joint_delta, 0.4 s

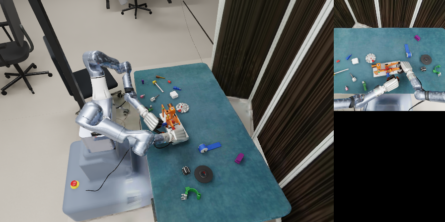R joints 54 -93 8 -90 -34 57 -17, 415 -90 57, -13 78 -61, 99 14 -3, 43, tips -23 94 113, -39 129 134, -34 78 77, -48 82 64, -65 80 58. L joints -41 -110 -16 -87 96 39 89, 334 -46 79, 60 -7 -80, 13 -98 18, 58, tips -4 89 127, 11 135 149, 13 82 71, 32 78 72, 49 80 66. Camera 225 -829 1142, 12 65 -75, 98 -19 -1

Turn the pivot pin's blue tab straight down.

R500500500500500500500505t500500500i500499500m500500500 L494503497504500499491506t500500500i500499500
